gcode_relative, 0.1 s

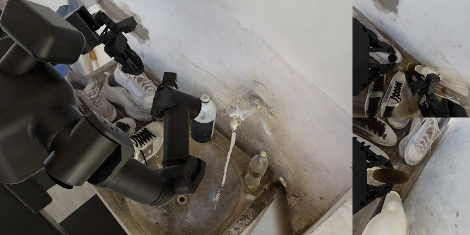R 428 -15 77, 37 18 -91, 56 -83 6, 49. L 419 171 223, 33 -45 -83, -80 -60 1, 31. Camera -73 -573 1137, 39 42 -82, 73 -68 0

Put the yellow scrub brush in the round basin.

T1 G91 G1 X-7.7 Y-6.6 Z1.1 A-0.3 B-0.1 C-1.0 S7.0
T2 G91 G1 X1.0 Y-5.3 Z-3.9 A0.4 B0.3 C0.4 S0.0
